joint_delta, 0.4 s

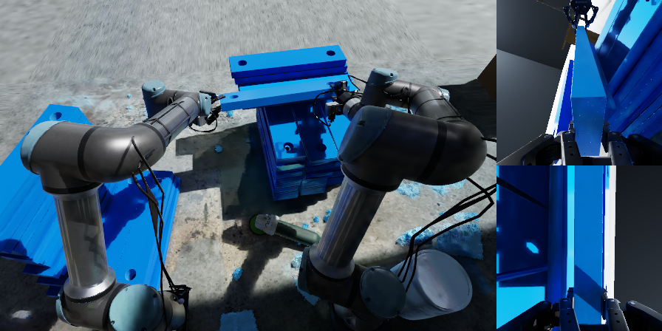R joints 66 -68 93 -1 61 -102, 737 -355 406, 93 10 -35, 35 4 94, 35. L joints 77 -55 82 -13 -231 82, 738 88 386, 58 -79 -19, -35 -3 -94, 35. Camera -112 18 1168, 56 -1 -83, -6 -100 -3

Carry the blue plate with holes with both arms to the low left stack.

R513479527490495500466 L515456569467499497465
